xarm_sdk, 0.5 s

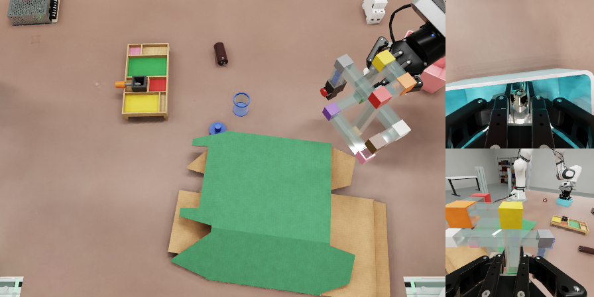R 431 -308 201, -41 80 -44, 89 46 1, 24. L 499 634 23, -9 -16 -98, -88 47 0, 22. Camera 20 -6 834, 40 -1 -92, -1 -100 1
right.set_servo_cartesian([431.1, -308.4, 201.0, 178.2, -64.0, 119.3])
right.set_gripper_position(234)
left.set_servo_cartesian([499.1, 634.0, 22.8, 179.8, -10.3, -118.2])
left.set_gripper_position(210)

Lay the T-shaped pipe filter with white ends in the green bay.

right.set_servo_cartesian([431.0, -308.3, 201.0, 178.1, -63.9, 119.4])
right.set_gripper_position(0)
left.set_servo_cartesian([502.1, 629.0, 116.3, 179.9, -10.1, -119.4])
left.set_gripper_position(0)
